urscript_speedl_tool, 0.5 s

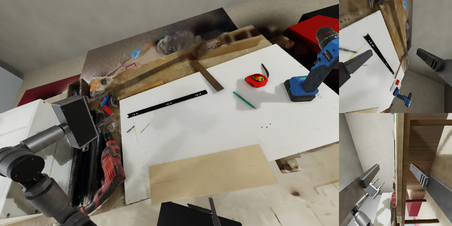R 12 579 -41, -13 0 99, -1 100 0, 65. L -362 404 301, 25 58 78, 11 -82 57, 92. Camera 606, -20 85 49, 97 23 0

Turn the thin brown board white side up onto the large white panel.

speedl(in_tool([0.008, 0.002, 0.045, 0.00, -0.04, 0.00]), a=5) # right
rq_move(166) # right
speedl(in_tool([0.000, 0.000, 0.000, 0.00, 0.00, 0.00]), a=5) # left
rq_move(0) # left
